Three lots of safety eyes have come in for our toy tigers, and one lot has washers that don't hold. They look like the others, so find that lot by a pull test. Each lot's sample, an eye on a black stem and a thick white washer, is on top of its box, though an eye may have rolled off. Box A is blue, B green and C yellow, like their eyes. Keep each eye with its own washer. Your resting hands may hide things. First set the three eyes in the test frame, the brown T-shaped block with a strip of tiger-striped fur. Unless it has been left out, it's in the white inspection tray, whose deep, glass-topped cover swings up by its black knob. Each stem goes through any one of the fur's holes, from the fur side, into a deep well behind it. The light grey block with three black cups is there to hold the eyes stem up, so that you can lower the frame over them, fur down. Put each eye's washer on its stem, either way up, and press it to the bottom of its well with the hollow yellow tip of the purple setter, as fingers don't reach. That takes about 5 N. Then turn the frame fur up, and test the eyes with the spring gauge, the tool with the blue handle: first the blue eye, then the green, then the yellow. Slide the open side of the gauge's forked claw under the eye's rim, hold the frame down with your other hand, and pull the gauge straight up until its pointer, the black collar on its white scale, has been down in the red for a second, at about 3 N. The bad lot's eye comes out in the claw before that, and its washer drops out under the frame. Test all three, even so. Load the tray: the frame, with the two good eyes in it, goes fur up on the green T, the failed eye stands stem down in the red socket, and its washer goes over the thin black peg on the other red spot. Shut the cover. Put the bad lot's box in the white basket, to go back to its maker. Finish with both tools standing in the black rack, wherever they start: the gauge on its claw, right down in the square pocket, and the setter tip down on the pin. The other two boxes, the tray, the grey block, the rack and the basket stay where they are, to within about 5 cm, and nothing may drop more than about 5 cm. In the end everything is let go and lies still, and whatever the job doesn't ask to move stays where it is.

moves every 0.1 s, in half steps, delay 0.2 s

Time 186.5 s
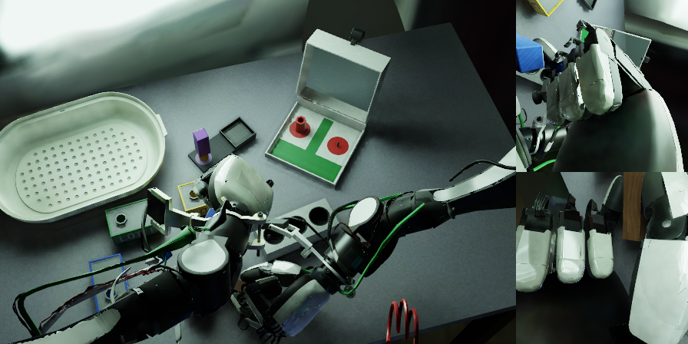C560 R491746336448582522539500592016 L483716352499600499538501592021

R504508499
R504508499
R504508499
R504508499 L500494500
R504508499 L500490500
R504508499 L500484500
R504508499 L500480500
R504508499 L500476500
R504506499 L499476502
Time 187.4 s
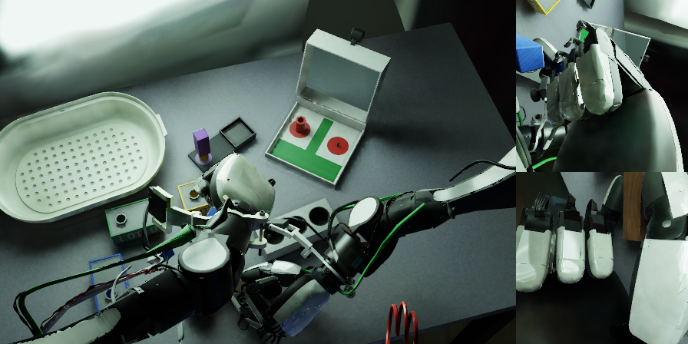C560 R491746336448582522539500592016 L483714352499600499539501592021

R504508499 L499476502
R504508499 L499476502
R504508499 L499482502
R504508499 L499490502
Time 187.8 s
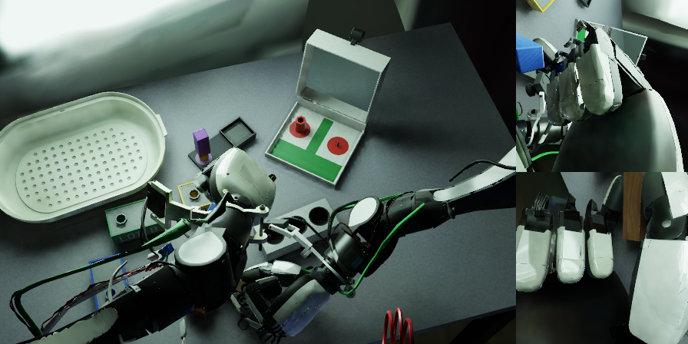C560 R491746336448582522539500592016 L484710352499600498539502592021

R504508499 L497494501
R504508499 L497494501
R504508499 L497496501
R504508499 L499496504
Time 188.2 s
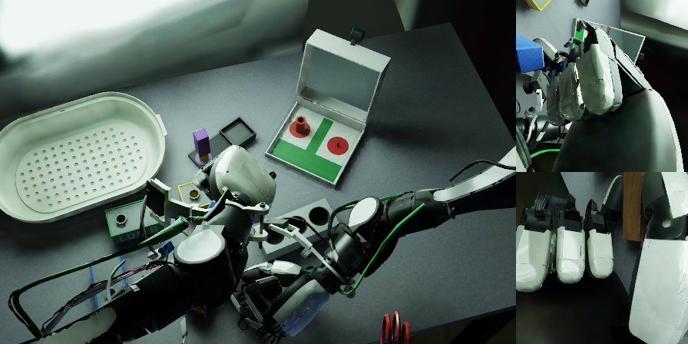C560 R491746336448582522539500592016 L484709352500600498538502592021

R504508499 L499496502
R504508499 L499496502
R504508499 L499498502
R504508499 L499498502
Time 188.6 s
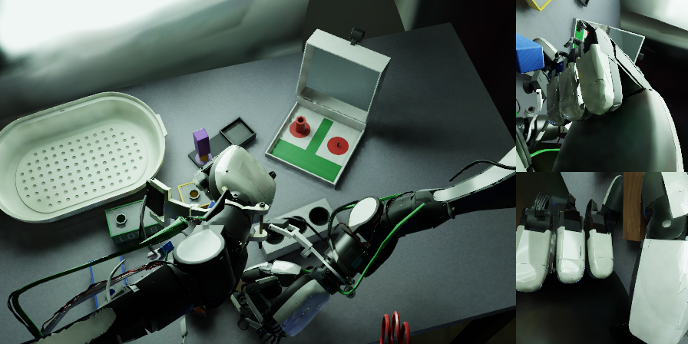C560 R491746336448582522539500592016 L484709352500600499538501592021

R504508499
R504508499
R504508499
R504508499
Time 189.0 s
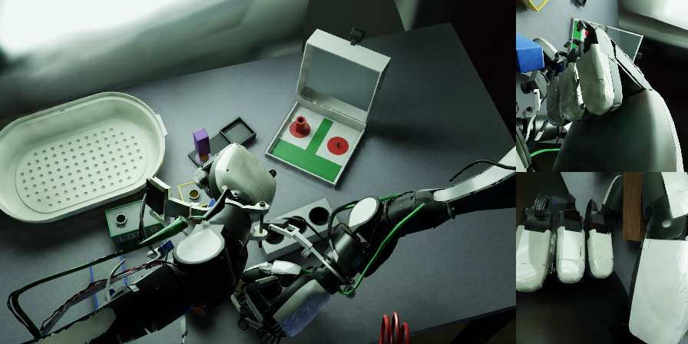C560 R491746336448582522539500592016 L484708352499600499539501592021

R504508499
R504508499
R504508499
R504508499
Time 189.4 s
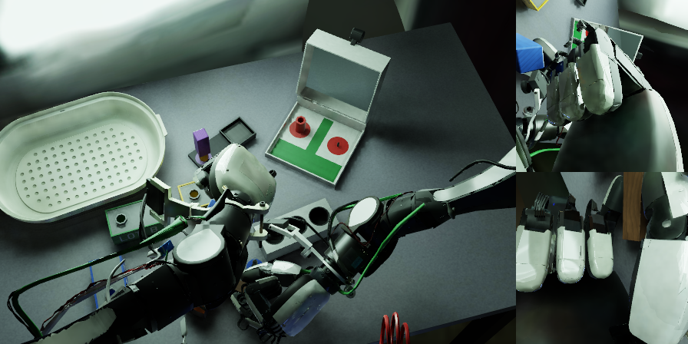C560 R491746336448582522539500592016 L484708352500600499539501592021

R504508499
R504508499
R504508499 L499482502
R504508499 L501464503
R504508499 L515460529503496499490
R504508499 L531470551501494498490
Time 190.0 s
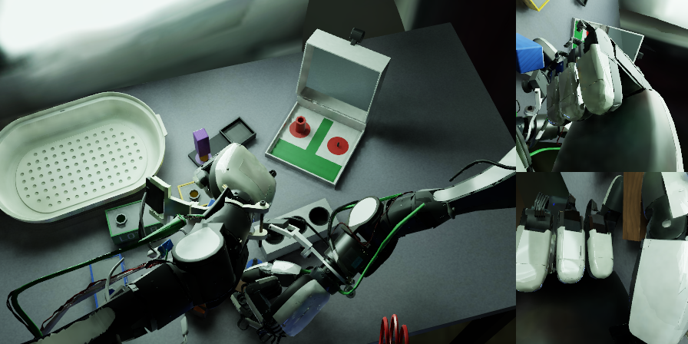C560 R491746336448582522539500592016 L483705352498600499539501592021

R504508499 L529484544
R504508499 L538492549500498500490
R504508499 L540498556500494500490
R504508499 L534498554
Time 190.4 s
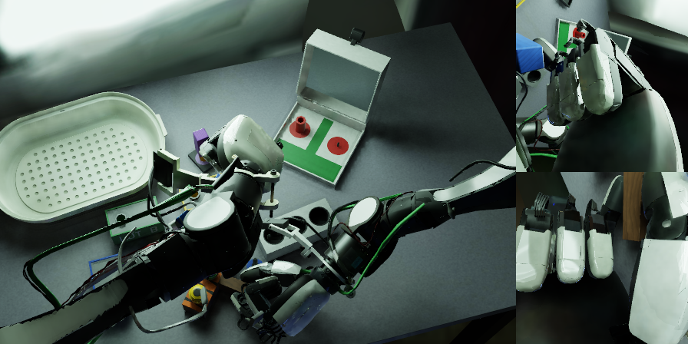C560 R491746336448582522539500592016 L487702360499600499536501593021

R504506499 L541494557502498501490
R504508499 L541496563501496498490
R504508499 L536496555
R504508499 L540496554500496500490
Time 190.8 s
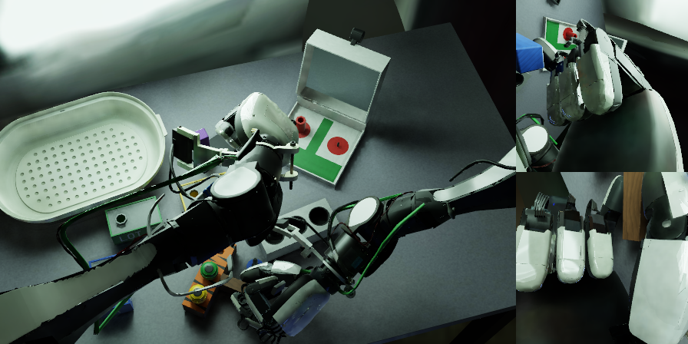C560 R491746336448582522539500592016 L492702371499600499531501595021

R503506499 L542498561500494500490
R504506499 L540498554
R504506499 L542496555503496499490
R504506499 L542496561503494499490
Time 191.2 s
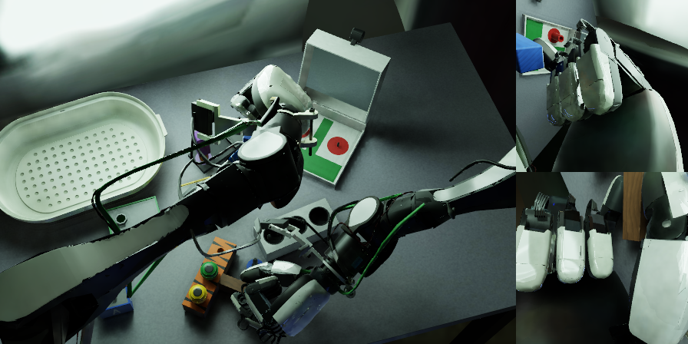C560 R491746336448582522539500592016 L498702381499600499528502596021

R504506499 L536496555
R503506499 L540496556500496500490
R504508499 L541496563500494500490
R504506499 L540494554
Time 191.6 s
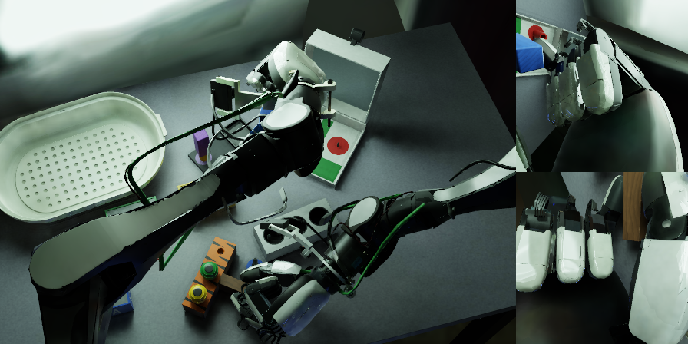C560 R491746336448582522539500592016 L503702391499600499524501597021

R504506499 L545494554503496499490
R504508499 L545496560500496500490
R503506499 L541496553500496500490
R504506499 L539496546
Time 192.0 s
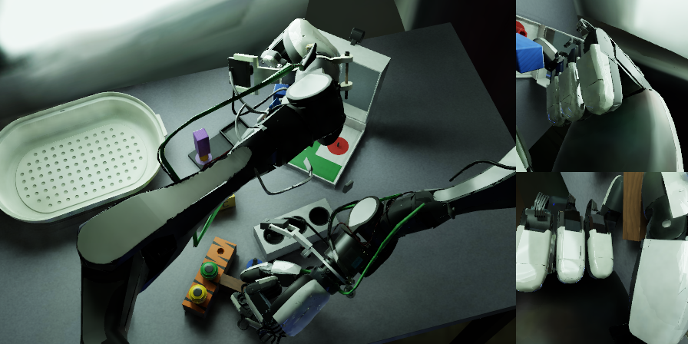C560 R491746336448582522539500592016 L508701402498600499519502598021

R504508499 L535496540501498498490
R504508499 L534496537501496498490
R503506499 L527496531
R503506499 L525494526
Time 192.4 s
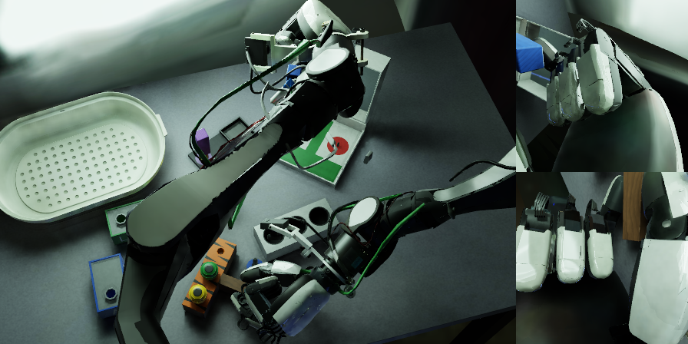C560 R491746336448582522539500592016 L513702410499600498516502599021

R504506499 L519496517
R504506499 L515500512
R504506499 L511504510503498499490
R504506499 L511508510
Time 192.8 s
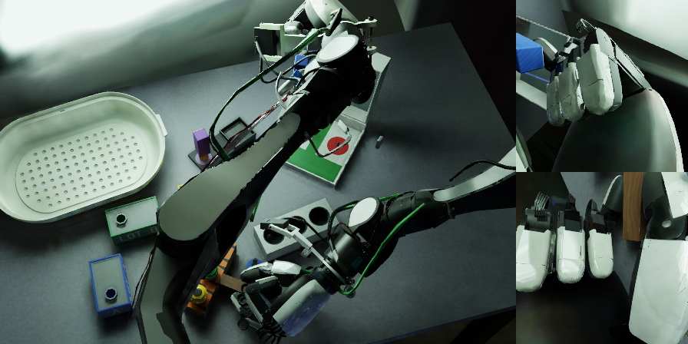C560 R491746336448582522539500592016 L516701414499600499516501599021

R504506499 L511510510
R504506499 L512512508
R503506499 L511508506
R504506499 L507502505
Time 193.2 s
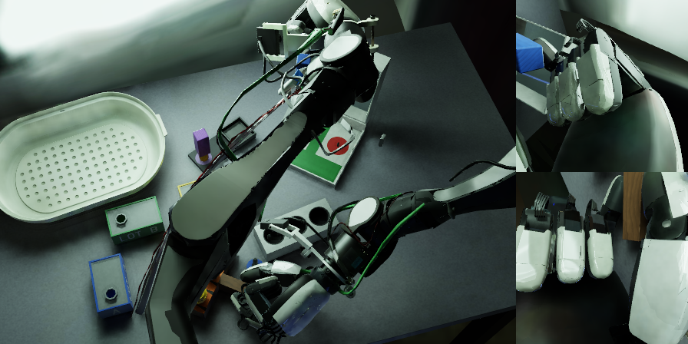C560 R491746336448582522539500592016 L517704416500600499514501599021

R503506499 L506498502
R504506499 L504498501
R504506499 L504498501
R503506499 L504498501
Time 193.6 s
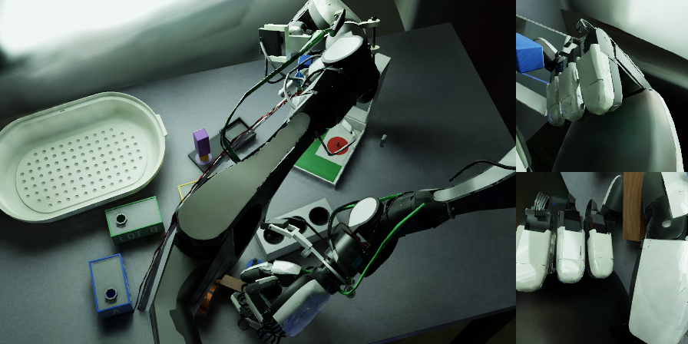C560 R491746336448582522539500592016 L517704416499600499515501599021

R504506499 L504498499
R504506499 L504498501
R503506499
R504508499
R504506499
R503506499
R504506499
R504506499 L487500483
R504508499 L477502464500502500490
R504508499 L460502446499506502490
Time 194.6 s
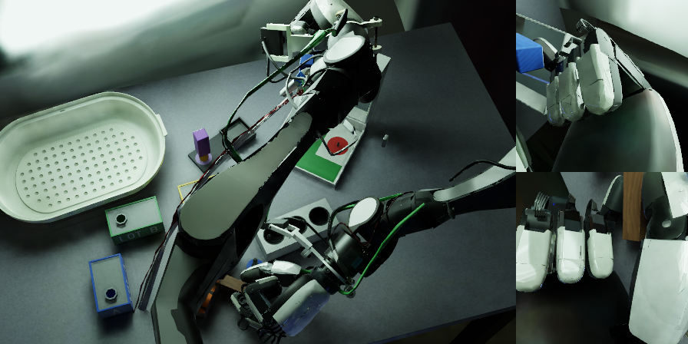C560 R491746336448582522539500592016 L518704415500600500515500599021

R503506499 L443504438499506504490
R504506499 L438508436
R504506499 L440508434497502501490
R503506499 L443506433497504501490
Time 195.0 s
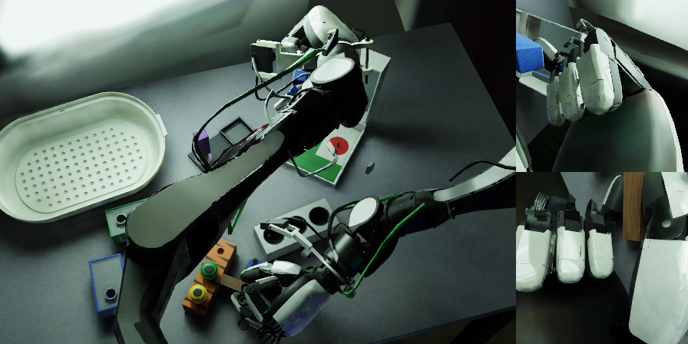C560 R491746336448582522539500592016 L512704405500600500520500598021

R504508499 L445506434500506500490
R504508499 L445506434500504500490
R504506499 L443508433499504502490
R504506499 L445506434499504502490
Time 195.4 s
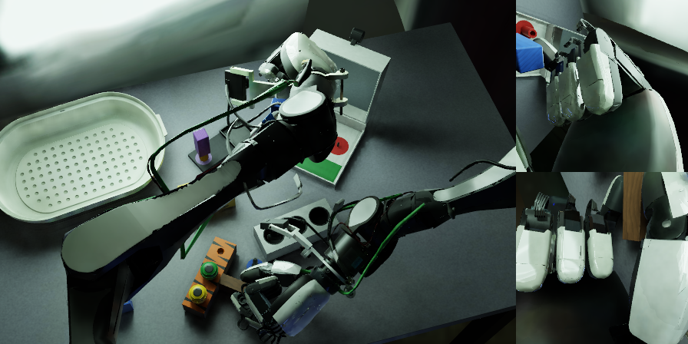C560 R491746336448582522539500592016 L504704392500600500524501597021

R504506499 L445506434500504500490
R503506499 L445506432500504500490
R504506499 L447506435499504502490
R504506499 L447506433497504501490
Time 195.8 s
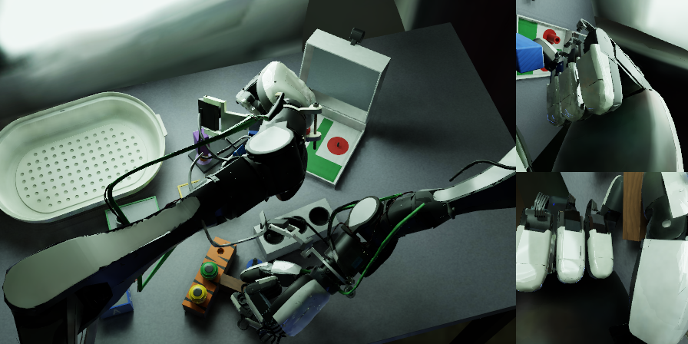C560 R491746336448582522539500592016 L496705380499600499528501596021

R503506499 L450506431498504499490
R504506499 L447506433500504500490
R504506499 L447506433500504500490
R504506499 L446506430500504500490
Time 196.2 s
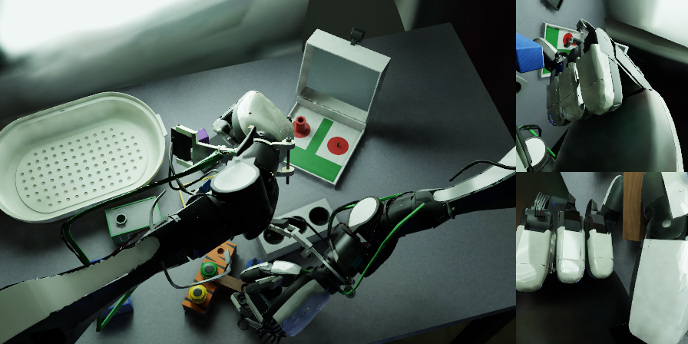C560 R491746336448582522539500592016 L488706368499600499532501595021

R503506499 L447504433499504502490
R504506499 L449504435499504502490
R504506499 L455504442
R504508499 L461504448498502499490
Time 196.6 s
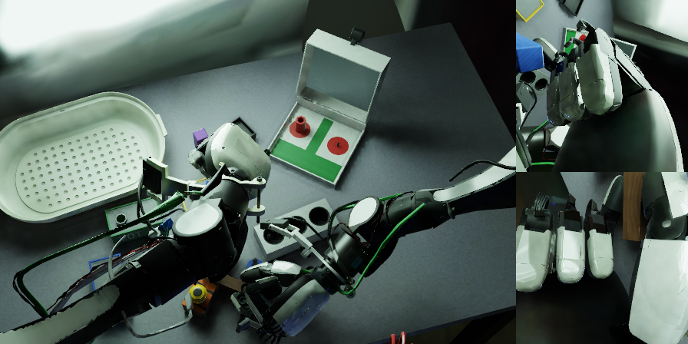C560 R491746336448582522539500592016 L480707356499600499536501593021

R504508499 L468504459
R503506499 L475504468500502500490
R504506499 L482510479
R504506499 L488516485
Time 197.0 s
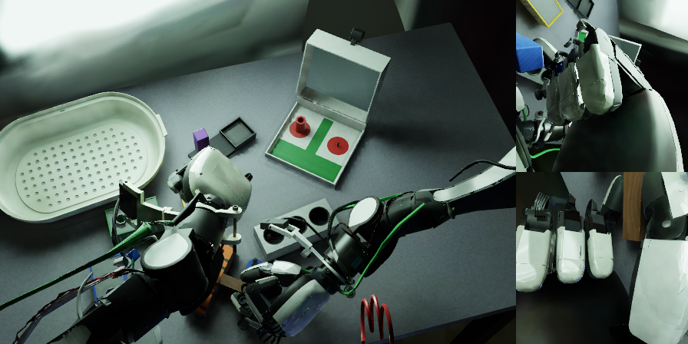C560 R491746336448582522539500592016 L474707349499600499538501592021

R503506499 L491518490
R504506499 L493516491
R504506499 L494514492
R503506499 L494514492
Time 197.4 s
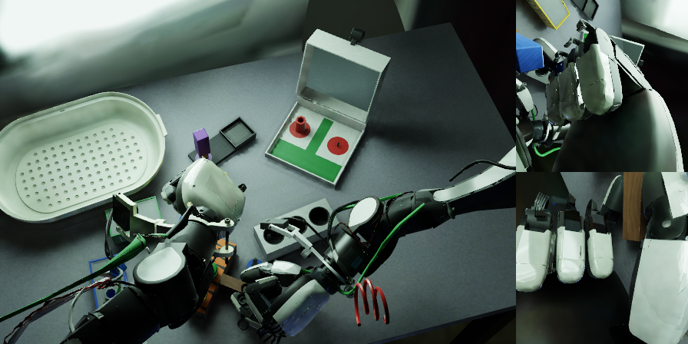C560 R491746336448582522539500592016 L473710347499600499538501592021

R504506499 L494514494
R504506499 L494510494
R504506499 L495504496
R504506499 L497502497
